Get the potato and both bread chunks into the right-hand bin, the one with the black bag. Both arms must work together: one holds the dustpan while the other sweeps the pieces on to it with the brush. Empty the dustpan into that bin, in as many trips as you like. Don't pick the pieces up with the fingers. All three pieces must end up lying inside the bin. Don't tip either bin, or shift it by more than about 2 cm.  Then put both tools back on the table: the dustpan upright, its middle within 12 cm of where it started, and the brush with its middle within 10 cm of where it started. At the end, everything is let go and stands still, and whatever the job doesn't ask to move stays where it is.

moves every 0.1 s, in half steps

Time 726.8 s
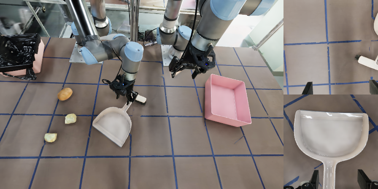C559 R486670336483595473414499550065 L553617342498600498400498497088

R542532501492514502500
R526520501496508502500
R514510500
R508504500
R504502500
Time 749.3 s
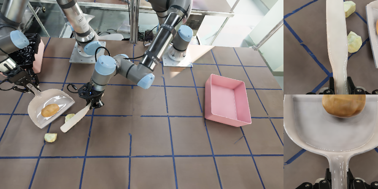C559 R354688352533591475438501421028 L440674327460589479423479560023

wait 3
R506500494504498506490 L500512502
R512498490508498512490 L498524502
R519504483511498518490 L498556502500498502490
R525510479515498522490 L500586502
R523512481513498520490 L498598504
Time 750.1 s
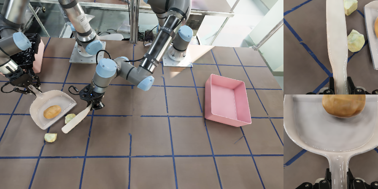C559 R356688351527594480439501421028 L440679327460589479423479560023

R516514484510498516490 L498600504
R510512490506500510490 L486580514
R506508494504500506490 L473560523
R502504496 L447536545
R502504498 L426520560
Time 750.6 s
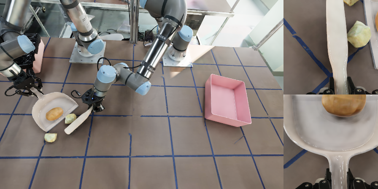C559 R358690349522596483439500421028 L437690329460589479422479559023

L412510572
L404502575
L404498573
L406498571
L412496568
